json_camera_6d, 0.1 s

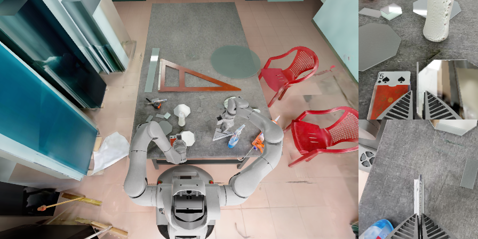R 328 85 1439, -6 56 82, -33 -79 52, 2. L -4 170 1525, -5 -16 99, 100 -9 3, 14. Camera 1407, -2 -54 -84
{"right": {"position": [0.328, 0.085, 1.439], "rotation": [-0.942, 0.241, -0.234, -0.330, -0.790, 0.516], "gripper": 0.002}, "left": {"position": [-0.004, 0.170, 1.525], "rotation": [-0.080, -0.984, -0.161, 0.996, -0.086, 0.032], "gripper": 0.014}}

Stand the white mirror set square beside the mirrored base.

{"right": {"position": [0.327, 0.084, 1.439], "rotation": [-0.942, 0.241, -0.234, -0.330, -0.790, 0.516], "gripper": 0.000}, "left": {"position": [-0.005, 0.170, 1.525], "rotation": [-0.081, -0.984, -0.161, 0.996, -0.088, 0.032], "gripper": 0.000}}
